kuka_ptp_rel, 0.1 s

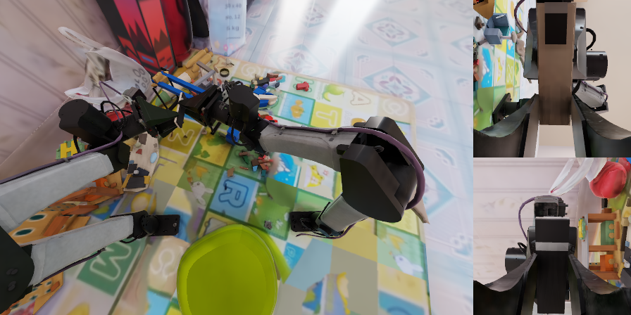R joints 45 113 70 42 -14 90, 353 149 238, 51 86 -3, -2 -2 -100, 30. L joints 6 81 32 48 66 -90, 311 174 239, 50 -87 -1, 2 0 100, 30. Camera 62 7 571, 34 -3 -94, -2 -100 2

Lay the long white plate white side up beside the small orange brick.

R: PTP_REL {A1 -0.02, A2 0.06, A3 0.15, A4 0.05, A5 -0.34, A6 -0.03}
R: GRIP(0.0)
L: PTP_REL {A1 0.00, A2 -0.10, A3 0.04, A4 0.46, A5 -0.01, A6 -0.17}
L: GRIP(0.0)
